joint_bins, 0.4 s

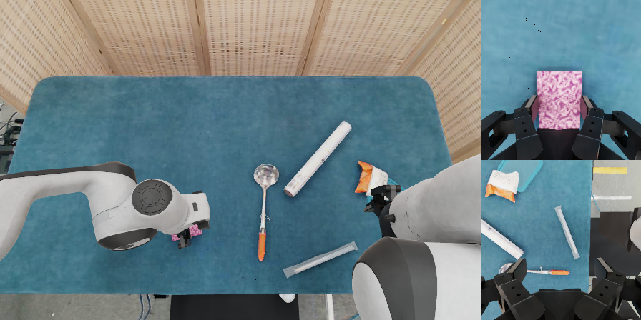R joints 1 -41 1 -153 0 112 44, 329 -243 322, 1 -1 -100, -100 -5 -1, 85. L joints -110 -43 113 -151 78 141 -38, 367 161 22, -1 -2 -100, -96 -30 1, 53. Camera 243 -3 873, 37 2 -93, 6 -100 0

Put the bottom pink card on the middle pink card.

128 128 128 128 128 128 128 255 128 129 128 128 128 129 128 127
